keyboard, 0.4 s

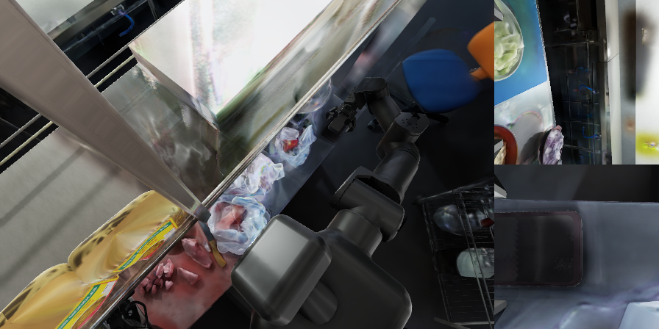R 421 1093 567, 0 100 0, -79 0 61, 94. L -443 891 -37, -55 28 79, 82 1 57, 107. Camera 1108, 0 95 32, 100 0 0

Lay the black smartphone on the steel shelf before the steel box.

R> f6 x1
